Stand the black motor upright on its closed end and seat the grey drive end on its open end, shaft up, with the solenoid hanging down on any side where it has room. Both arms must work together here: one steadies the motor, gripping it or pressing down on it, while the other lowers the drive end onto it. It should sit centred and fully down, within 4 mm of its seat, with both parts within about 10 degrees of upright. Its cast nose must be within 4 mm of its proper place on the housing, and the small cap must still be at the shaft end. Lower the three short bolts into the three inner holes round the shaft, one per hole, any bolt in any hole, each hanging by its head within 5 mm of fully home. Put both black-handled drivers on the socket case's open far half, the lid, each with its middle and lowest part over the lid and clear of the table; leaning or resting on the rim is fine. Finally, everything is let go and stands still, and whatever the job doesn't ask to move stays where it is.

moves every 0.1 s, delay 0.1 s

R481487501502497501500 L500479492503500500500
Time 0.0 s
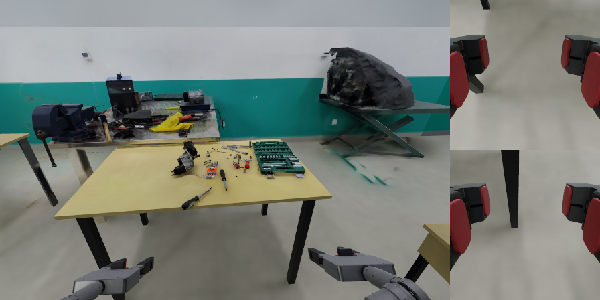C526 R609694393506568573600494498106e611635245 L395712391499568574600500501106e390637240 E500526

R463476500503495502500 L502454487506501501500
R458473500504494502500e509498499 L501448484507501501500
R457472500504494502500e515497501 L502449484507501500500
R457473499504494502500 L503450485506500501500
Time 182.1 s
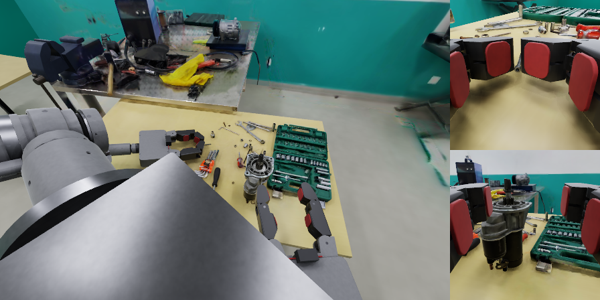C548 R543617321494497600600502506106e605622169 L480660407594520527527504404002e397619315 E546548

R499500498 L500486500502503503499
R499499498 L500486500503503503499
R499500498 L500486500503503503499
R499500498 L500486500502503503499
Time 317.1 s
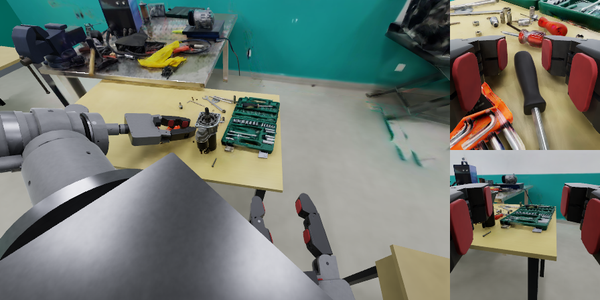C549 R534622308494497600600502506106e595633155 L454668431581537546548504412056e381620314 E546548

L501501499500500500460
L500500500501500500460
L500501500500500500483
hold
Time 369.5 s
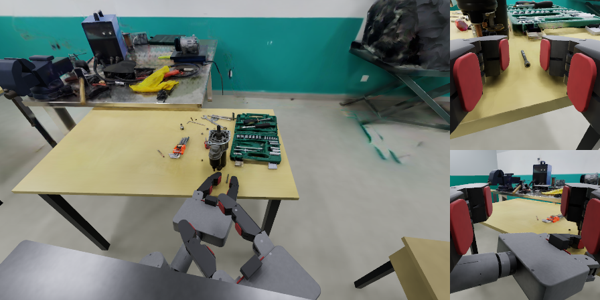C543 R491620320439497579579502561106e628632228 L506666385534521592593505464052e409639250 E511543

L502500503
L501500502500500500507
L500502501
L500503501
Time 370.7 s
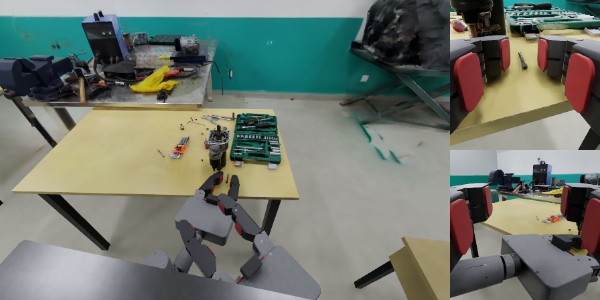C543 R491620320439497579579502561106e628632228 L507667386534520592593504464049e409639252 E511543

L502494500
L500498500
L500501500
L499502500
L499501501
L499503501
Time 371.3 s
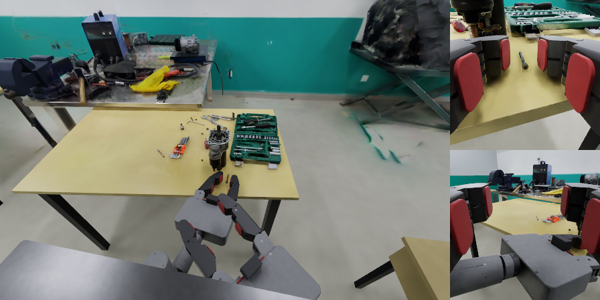C543 R491620320439497579579502561106e628632228 L507667386534520592593504464048e409639252 E511543

L500500500
L500500500
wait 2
L499500500
L499499499
L499498498
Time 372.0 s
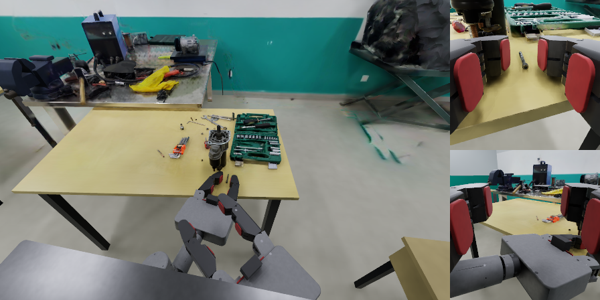C543 R491620320439497579579502561106e628632228 L507667386535519592593504464049e409639252 E511543

L499498498
L499501499500500500460
L499504500500500500460
L500502500500500500496
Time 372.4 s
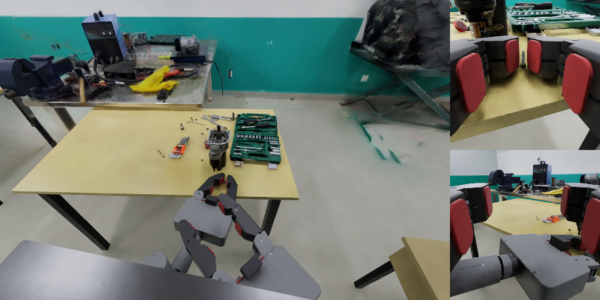C543 R491620320439497579579502561106e628632228 L506667386534519592593505464008e409639252 E511543

hold
hold
L500501500
hold
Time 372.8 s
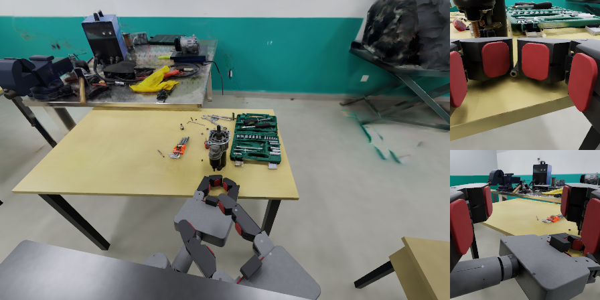C543 R491620320439497579579502561106e628632228 L507668386534519592593505464001e409639252 E511543

hold
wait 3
L501499499500499500499
L502499499499498500499
L503498499499497500499
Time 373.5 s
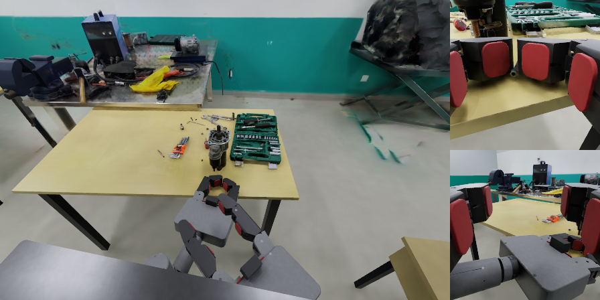C543 R491620320439497579579502561106e628632228 L506668386533520592594505465001e410639251 E511543

L503498499
L503498499500498500499
L503498499500497500499
L502499499499498500540
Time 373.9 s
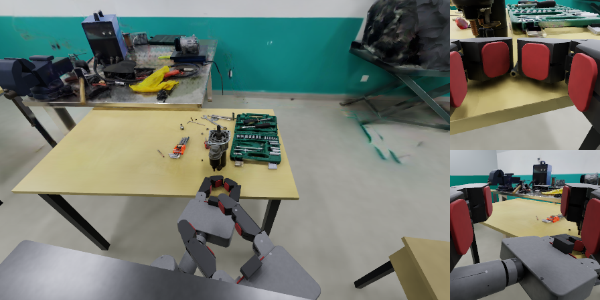C543 R491620320439497579579502561106e628632228 L507668385530521593595505469001e414639250 E511543

L500499500500500500540
L500499500500500500540
L500500500500500500508
L500500500500500500514
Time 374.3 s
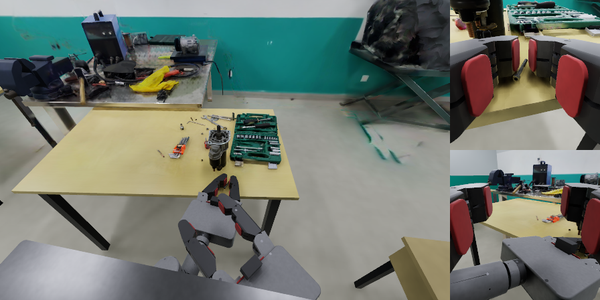C543 R491620320439497579579502561106e628632228 L509667384530521593595504469044e416638249 E511543

hold
L500500500500500500505
L500500500500500500507
hold
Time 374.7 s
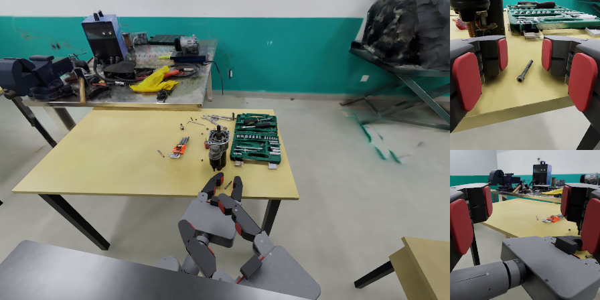C543 R491620320439497579579502561106e628632228 L509667384530521593595504469056e416638249 E511543

hold
L500500500500500500505
L500500500500500500507
hold
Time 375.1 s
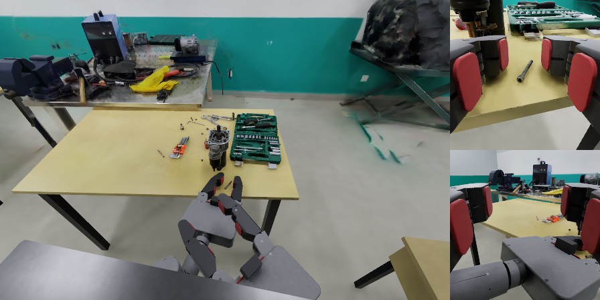C543 R491620320439497579579502561106e628632228 L509667384530521593595504469053e416638249 E511543

hold
L500500500500500500508
hold
hold
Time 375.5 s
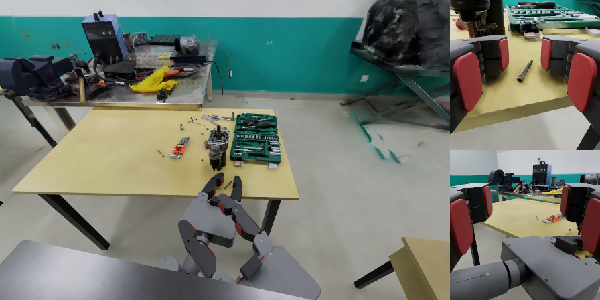C543 R491620320439497579579502561106e628632228 L509667384530521593595504469050e416638250 E511543

L500499500500500500506
L500499500500500500506
hold
hold
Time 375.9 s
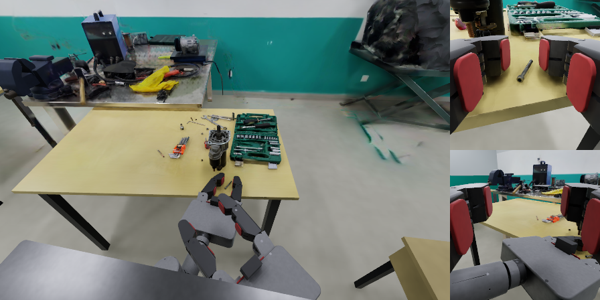C543 R491620320439497579579502561106e628632228 L509667384530521593595504469047e416638250 E511543

L500500500500500500509
hold
hold
L500500500500500500505
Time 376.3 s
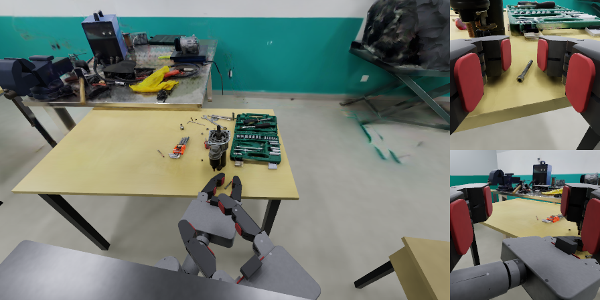C543 R491620320439497579579502561106e628632228 L509667384530521593595504469047e416638250 E511543

L500500500500500500507
hold
hold
L500500500500500500509
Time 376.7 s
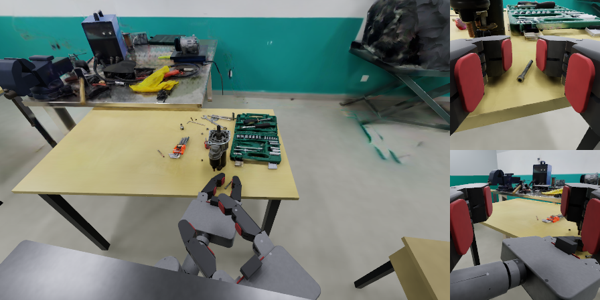C543 R491620320439497579579502561106e628632228 L509667384530521593595504469050e416638250 E511543

hold
hold
L500500500500500500505
L500499500500500500507
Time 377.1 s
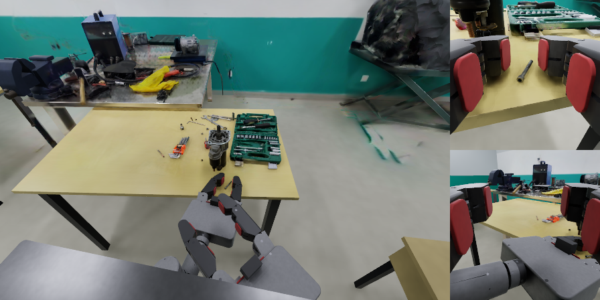C543 R491620320439497579579502561106e628632228 L509667384530521593595504469052e416638250 E511543

hold
hold
L500500500500500500508
hold
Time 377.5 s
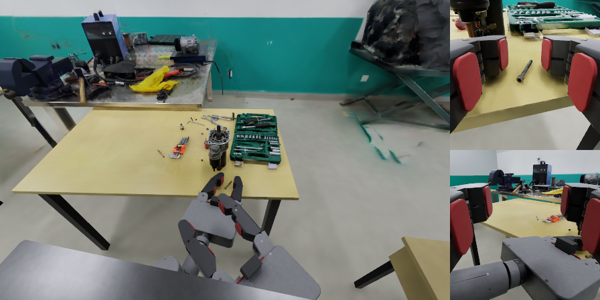C543 R491620320439497579579502561106e628632228 L509667384530521593595504469056e416638250 E511543

hold
hold
L500500500500500500506
hold
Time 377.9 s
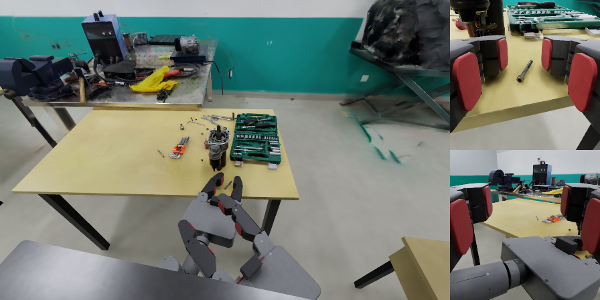C543 R491620320439497579579502561106e628632228 L509667384530521593595504469056e416638250 E511543

hold
L500500500500500500508
L500500500500500500505
hold
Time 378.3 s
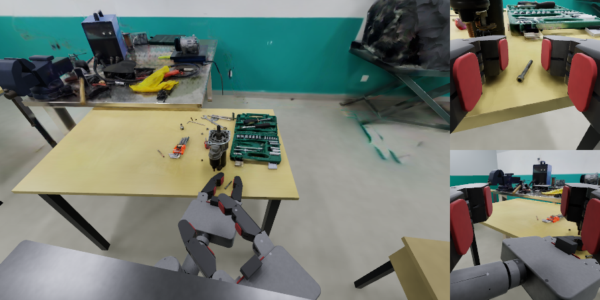C543 R491620320439497579579502561106e628632228 L509667384530521593595504469051e416638250 E511543

L500499500500500500505
L500500500500500500507
hold
hold
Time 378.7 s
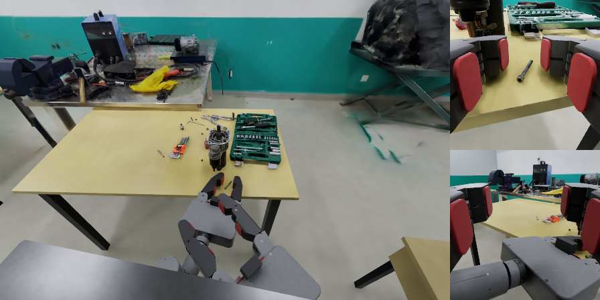C543 R491620320439497579579502562106e628632228 L509667384530521593595504469049e416638250 E511543

L500499500500500500505
hold
hold
hold
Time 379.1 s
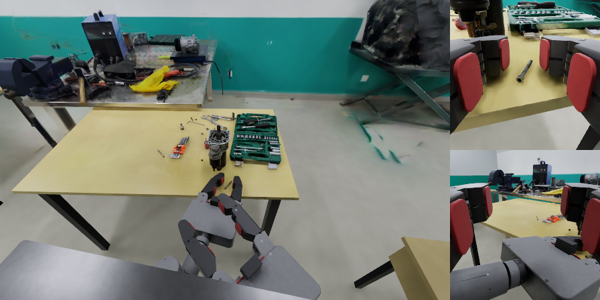C543 R491620320439497579579502562106e628632228 L509667384530521593595504469048e416638250 E511543

L500500500500500500508
hold
hold
hold
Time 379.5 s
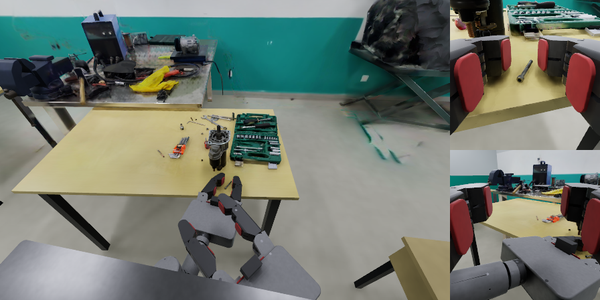C543 R491620320439497579579502562106e628632228 L509667384530521593595504469046e416638250 E511543

L500500500500500500507
hold
hold
L500499500500500500505
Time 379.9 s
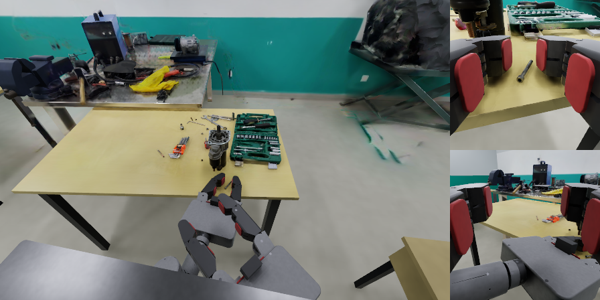C543 R491620320439497579579502562106e628632228 L509667384530521593595504469048e416638250 E511543

L500500500500500500505
hold
hold
L500499500500500500507
